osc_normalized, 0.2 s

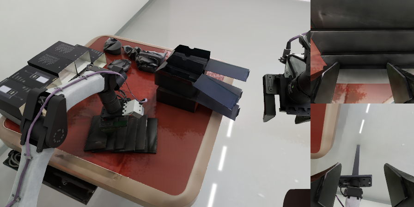R 273 -357 313, 47 -3 -88, -3 -100 1, 75. L 439 149 42, 1 -20 -98, -100 -4 0, 83. Camera -153 -63 772, 70 5 -71, 7 -100 0

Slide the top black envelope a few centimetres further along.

[0.000, 0.000, 0.000, 0.000, 0.000, 0.000, -0.72, 0.001, 0.016, -0.003, 0.023, 0.008, 0.000, -0.88]
